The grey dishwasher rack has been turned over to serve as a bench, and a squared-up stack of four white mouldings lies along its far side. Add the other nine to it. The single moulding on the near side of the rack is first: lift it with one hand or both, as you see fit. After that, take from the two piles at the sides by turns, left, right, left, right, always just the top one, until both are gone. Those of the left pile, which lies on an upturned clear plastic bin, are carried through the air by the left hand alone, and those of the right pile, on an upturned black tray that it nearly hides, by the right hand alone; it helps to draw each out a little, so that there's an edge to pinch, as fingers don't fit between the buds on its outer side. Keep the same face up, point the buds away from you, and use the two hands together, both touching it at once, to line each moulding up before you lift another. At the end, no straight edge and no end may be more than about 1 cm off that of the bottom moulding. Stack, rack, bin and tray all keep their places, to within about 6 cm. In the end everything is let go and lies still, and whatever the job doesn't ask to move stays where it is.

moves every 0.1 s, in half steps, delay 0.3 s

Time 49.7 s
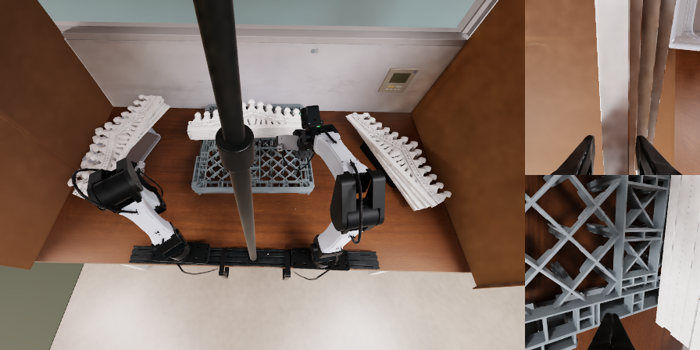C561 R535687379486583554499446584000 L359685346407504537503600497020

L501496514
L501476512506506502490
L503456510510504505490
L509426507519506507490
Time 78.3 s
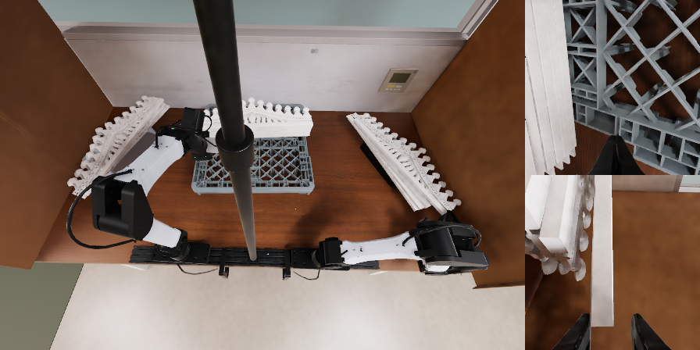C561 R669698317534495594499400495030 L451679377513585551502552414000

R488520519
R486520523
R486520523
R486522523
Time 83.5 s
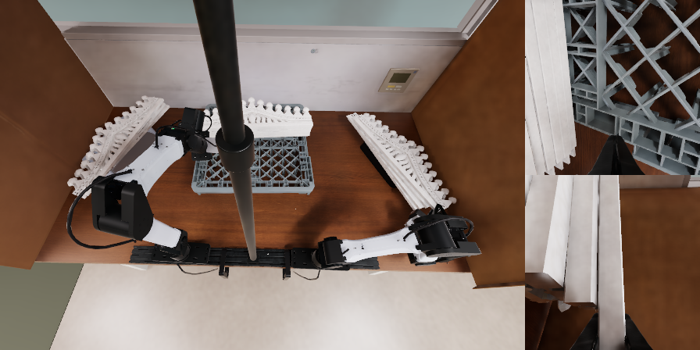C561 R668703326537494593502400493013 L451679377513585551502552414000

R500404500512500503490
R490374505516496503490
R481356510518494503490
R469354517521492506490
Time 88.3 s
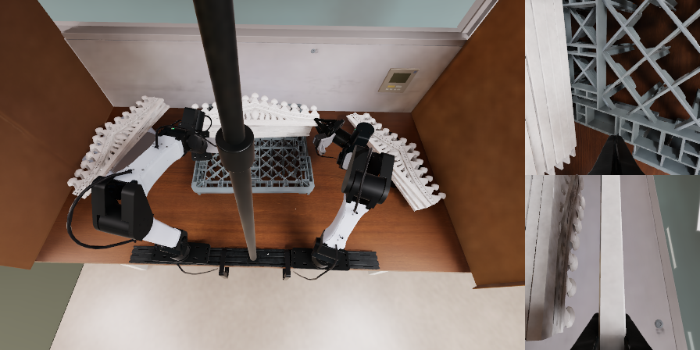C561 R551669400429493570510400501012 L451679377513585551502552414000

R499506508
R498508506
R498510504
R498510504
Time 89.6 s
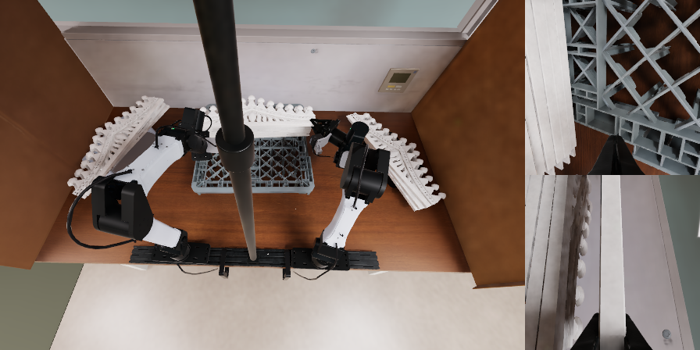C561 R549672403427493568508400499012 L451679377513585551502552414000

hold
R500512500500500498490
R500524500
R500532500
R500534500500502496490
R498532498
R498530496
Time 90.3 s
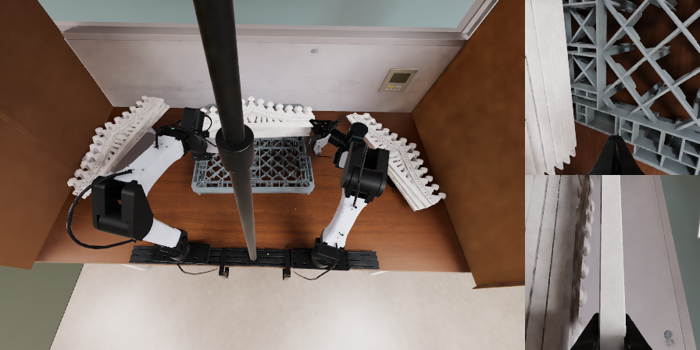C561 R549674403427493568508400499012 L451679377513585551502552414000

R498526494
R498522494
R500514494500500500535
R498510494500500500535
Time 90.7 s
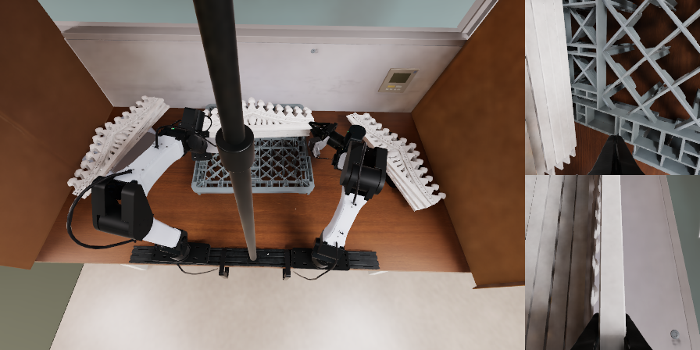C561 R549678404428494569507400499012 L451679377513585551502552414000

R498512494496500500522
R500516494
R498516494
R498514494
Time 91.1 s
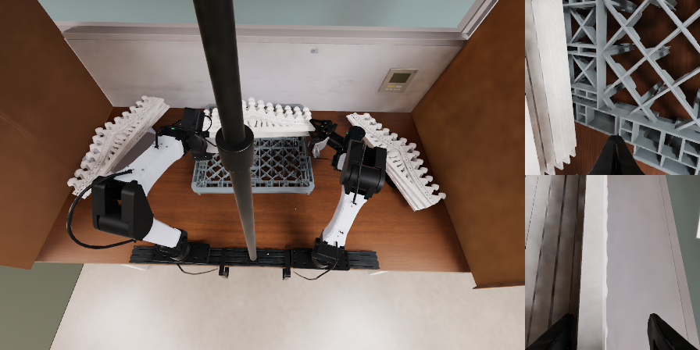C561 R549678404428493569507400497046 L451679377513585551502552414000

R500512476
R501508458
R503500442
R505480433505500494500
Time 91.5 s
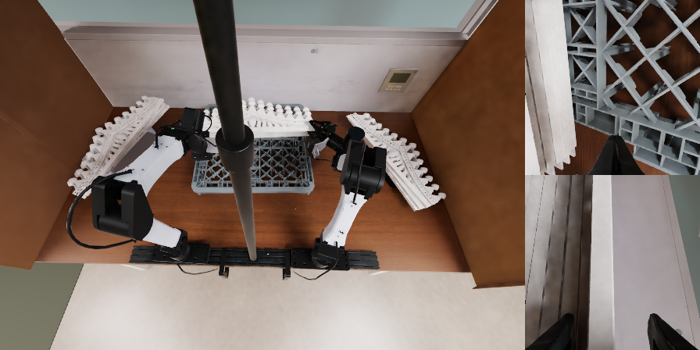C561 R548680403428494569508400500046 L451679377513585551502552414000

R504474450495506488500
R502474470485512483500
R499468486486516477493 L501504510498502500500
R502464498490520471493 L500508520496502500500
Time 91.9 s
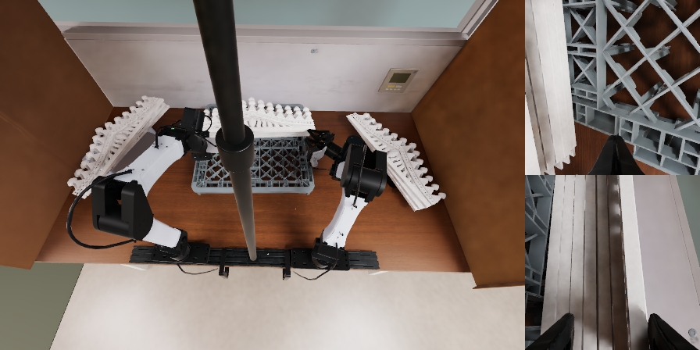C561 R547685394429499570510401508046 L451679377513585551502552414000

R498468502487520469493 L501512532492502501500
R499466510487520469500 L501516542490504499500
R503454518489520467493 L500516546490502499500
R508450521489522469495 L500514544490504497500
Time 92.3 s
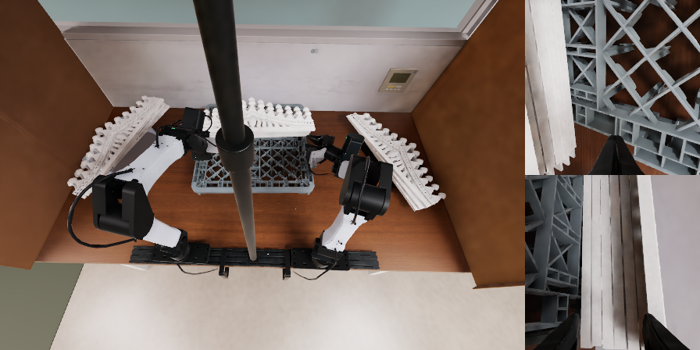C561 R546687389435520573506405532039 L451679378512585551502551414000

R510450521487522469492 L499514542490504497500
R510452521486522471494 L499512538490504497500
R508452519484522473492 L502508528494502498500
R508452519484524473495 L503504518
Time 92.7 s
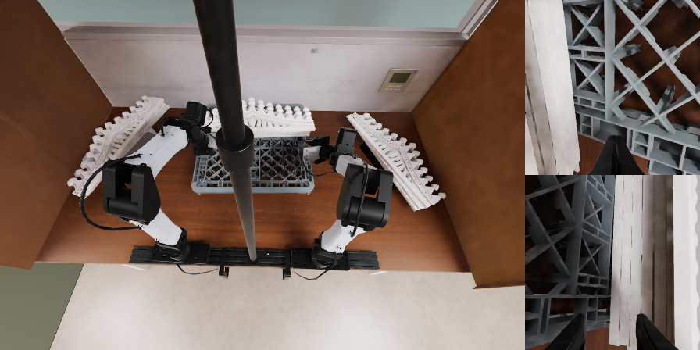C561 R544689387445543571498414551030 L451682384513588546501546411000

R508450519482526475492 L503502510
R510450521482526477494 L501502510
R510454521480528480492 L501502510
R508466519476528482495 L501502508
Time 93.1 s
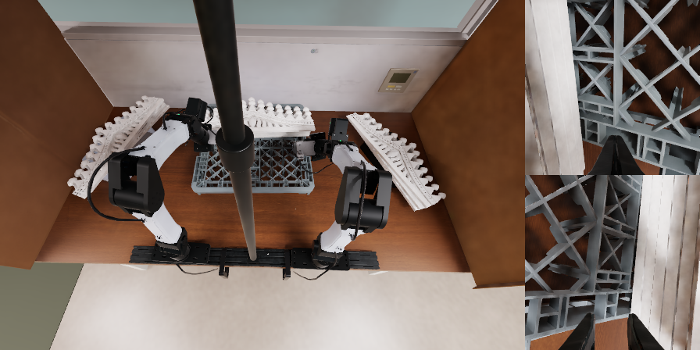C561 R543690385458564564492427568020 L451683387513589543500543410000

R506480520472528482495 L500502504
R505484518472528482500
R506480522481524486500
R506480524487522489500
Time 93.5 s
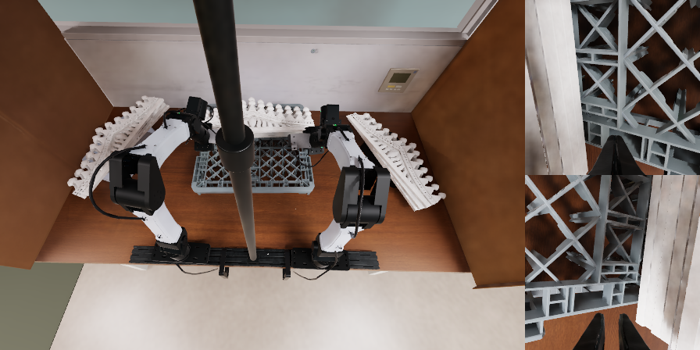C561 R542687384473579554492442581010 L451683388514589543500543410000

R506486530498516494500
R503492534502510498500
R501496532504506500500
R498492530506502502500
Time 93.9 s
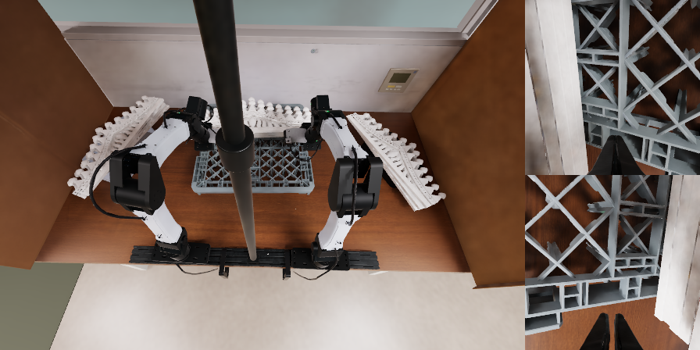C561 R542687384485589543497456590006 L451683389514590542500543410000

R496490528508500501495
R497486532508500501495
R497490532508500501500
R497490532508500503500
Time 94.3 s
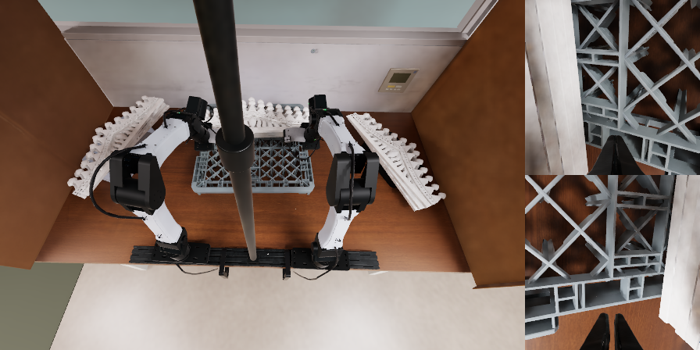C561 R543690386488590542499458591003 L451683389514590542500543410000

R496486528508500503500
R496482524508500503500
R496478522508500503500
R496476522508500503500
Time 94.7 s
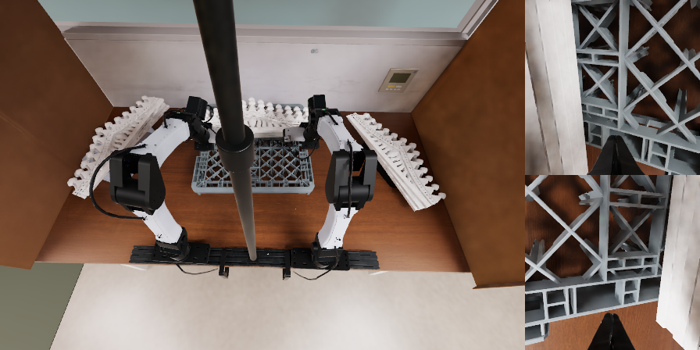C561 R543692388488590542499458591000 L451683389514590542500543410000

R496478522508500503500
R496478522508500503500
R495484514506500503500
R497490508
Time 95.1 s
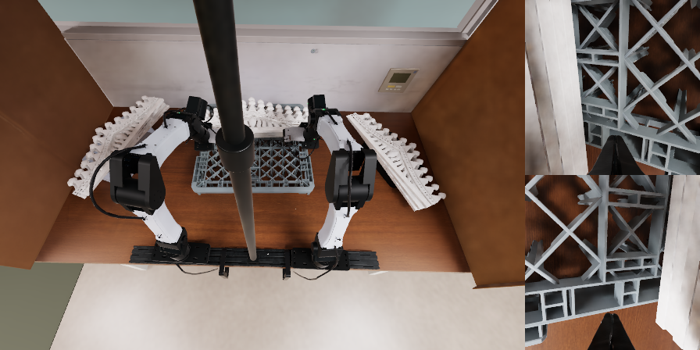C561 R543692389488590542499457590000 L451683389514590542500543410000

R496496504
R496496502
R498498502
hold
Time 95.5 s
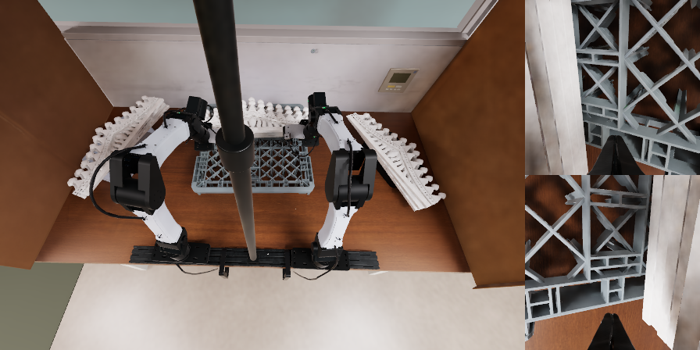C561 R543690391488589545499455589000 L451683389514590542500543410000

hold
hold
hold
hold
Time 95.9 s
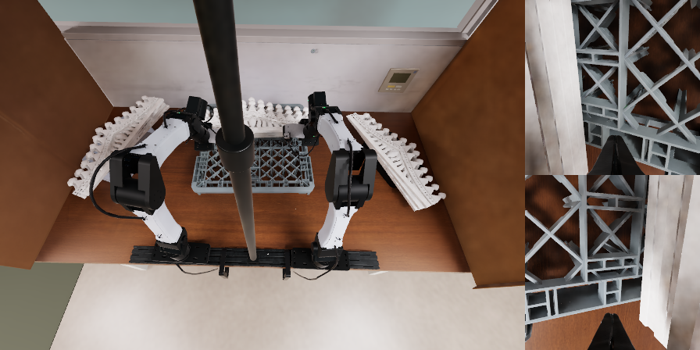C561 R542689391487588545499454589000 L451683389514590542500543410000

R499494510504500500500 L499496508504500500500
R498486520510500499500 L497490516508500501500
R496480530514500501500 L496484526512498501500
R497476534518500503500 L495478537518498503500
R495474537518498503500 L493476539518496505500
